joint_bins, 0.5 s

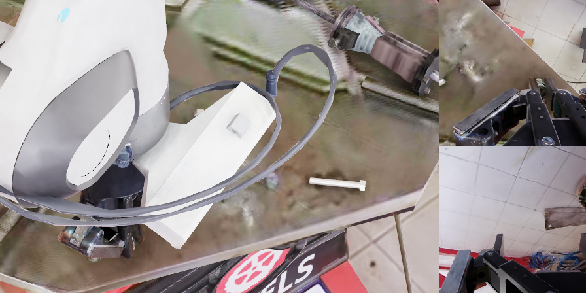R joints -1 -63 -9 -159 -5 126 -6, 351 -437 -99, 49 1 -87, 0 100 1, 88. L joints 10 -29 -8 -110 -3 81 -89, 374 369 23, 0 0 -100, -100 -3 0, 14. Camera 13 55 810, 50 31 -81, 53 -85 1

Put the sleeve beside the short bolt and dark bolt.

128 128 128 128 128 128 128 254 129 128 127 128 128 128 128 0
